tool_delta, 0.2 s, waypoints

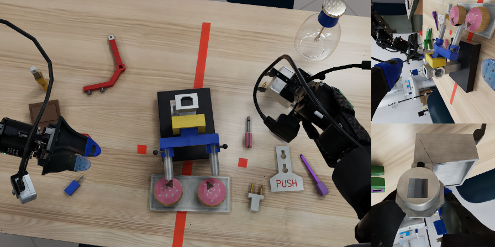R 235 807 350, 10 84 53, -82 -23 53, 18. L -161 722 183, 92 36 -16, -36 93 -1, 91. Camera 895, 0 95 32, 100 0 0

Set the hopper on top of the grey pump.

R500500500500500500486 L504483513513500486499
